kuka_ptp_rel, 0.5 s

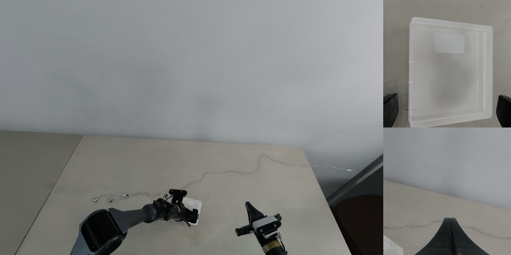R joints 17 36 -10 -13 -13 9, 241 -218 257, 93 34 -12, 35 -94 5, 0. L joints -39 107 -53 -20 17 -18, 270 12 46, 26 -34 -90, -20 -93 29, 99. Camera -60 -3 964, 69 1 -72, 5 -100 3

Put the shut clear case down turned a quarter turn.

L: PTP_REL {A1 -3.21, A2 2.81, A3 -2.67, A4 11.72, A5 0.30, A6 -13.87}
L: GRIP(99.8)
